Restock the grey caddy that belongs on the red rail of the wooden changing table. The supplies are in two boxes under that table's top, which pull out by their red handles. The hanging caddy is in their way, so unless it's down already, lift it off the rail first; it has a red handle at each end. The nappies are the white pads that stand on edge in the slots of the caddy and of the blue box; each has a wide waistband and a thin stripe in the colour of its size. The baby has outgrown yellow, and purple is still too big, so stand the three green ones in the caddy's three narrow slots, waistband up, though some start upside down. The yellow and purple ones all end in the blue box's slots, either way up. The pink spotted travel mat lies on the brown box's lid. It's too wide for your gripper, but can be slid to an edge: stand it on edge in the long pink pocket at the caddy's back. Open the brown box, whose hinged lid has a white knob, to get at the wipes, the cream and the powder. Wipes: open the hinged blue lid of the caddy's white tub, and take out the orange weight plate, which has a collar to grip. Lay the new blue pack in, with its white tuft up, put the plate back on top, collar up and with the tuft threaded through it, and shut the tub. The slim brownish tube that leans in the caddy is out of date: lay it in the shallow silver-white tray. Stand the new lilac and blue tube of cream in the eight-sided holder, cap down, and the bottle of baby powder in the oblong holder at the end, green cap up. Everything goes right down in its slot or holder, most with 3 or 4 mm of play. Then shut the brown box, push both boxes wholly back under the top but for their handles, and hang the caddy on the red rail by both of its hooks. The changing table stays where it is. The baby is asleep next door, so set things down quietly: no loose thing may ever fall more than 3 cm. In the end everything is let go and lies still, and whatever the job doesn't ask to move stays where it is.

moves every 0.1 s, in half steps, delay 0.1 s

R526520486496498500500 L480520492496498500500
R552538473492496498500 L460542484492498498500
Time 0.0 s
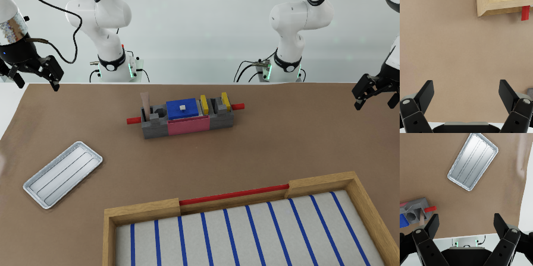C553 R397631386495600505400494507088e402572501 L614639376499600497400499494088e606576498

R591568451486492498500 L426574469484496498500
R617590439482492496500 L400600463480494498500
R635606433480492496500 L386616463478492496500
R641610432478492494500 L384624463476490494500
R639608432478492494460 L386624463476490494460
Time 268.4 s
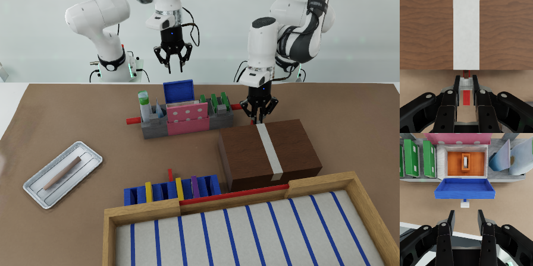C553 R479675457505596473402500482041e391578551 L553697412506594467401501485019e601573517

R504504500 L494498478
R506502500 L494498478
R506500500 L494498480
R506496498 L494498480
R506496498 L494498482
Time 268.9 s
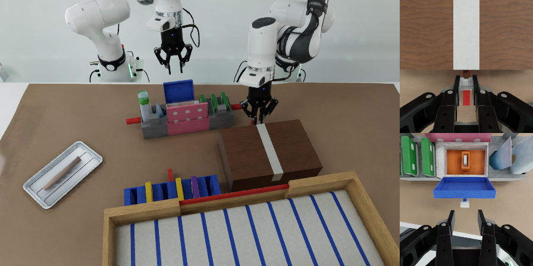C553 R479676457504597475402500482041e391578550 L554697412506594466401501484019e601573517

R504496498 L494498486
L494498492
L494498498
L496498502
L498498504
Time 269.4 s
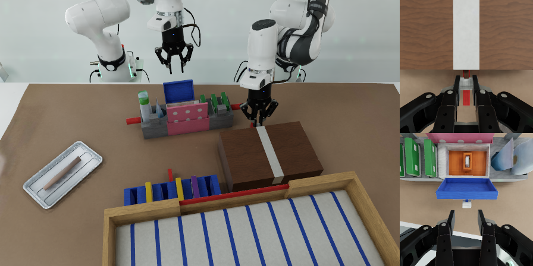C553 R480676457505597475402500481041e392578549 L553697409506594466401500484019e600573514

L498498504
L498500504
L498500504
L498500504
L498500504
L498500504
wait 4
R498514496 L500500504502500500519
R500530490 L500500504502500500519
R500548486 L502500502502500500519
R502562480 L504500502502500500513
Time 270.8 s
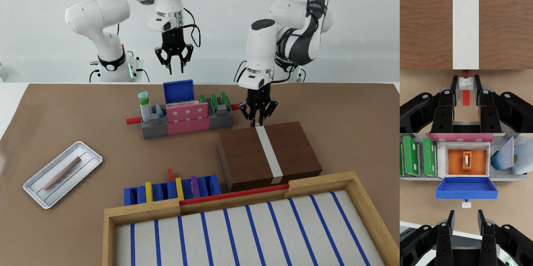C553 R480677457504597475402500481041e392577548 L552697409506594466401500484031e600573514

R502564480 L506500500
R500558482 L508500500
R500544486 L508500500
R498532488492500500500 L506500500
R498524490492500500500 L504478508
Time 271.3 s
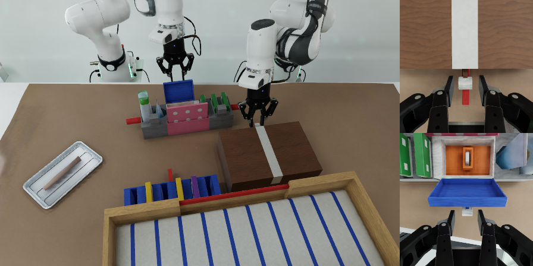C553 R481685455505597478402501482041e397575543 L552697409506594466401500484038e600573515

R496520490492500500500 L500458518
R494516492492500502500 L500456516
R494514492492500502500 L500474520498502498540
R496512492492500502500 L502498522498502498540
R496512492492500500500 L504518526498502498540
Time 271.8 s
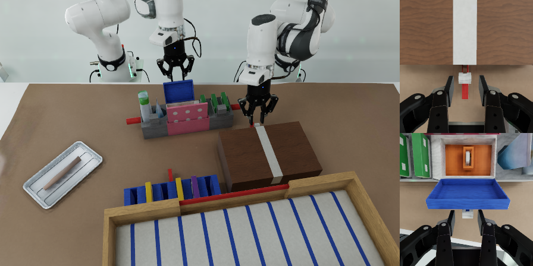C553 R481687454505597478402501482041e398574542 L552694411505594467401500484050e601573518

R496510492492500500500 L504528524500500498529
R496510494492500500500 L500528516498500500517
R496508498 L498524510
R498504498 L496524504
L498526500
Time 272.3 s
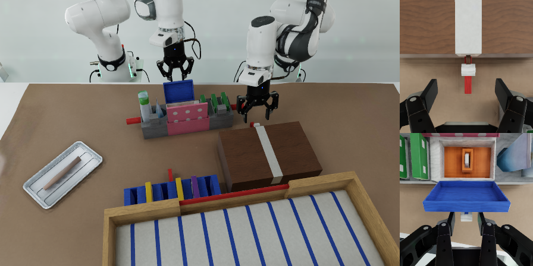C553 R480688454505597475402500481041e398574542 L552698414505595468401500484079e601573518

R500496498 L498528498
R500496498 L498528498
R500496500 L498522498
L498516498
L498510496
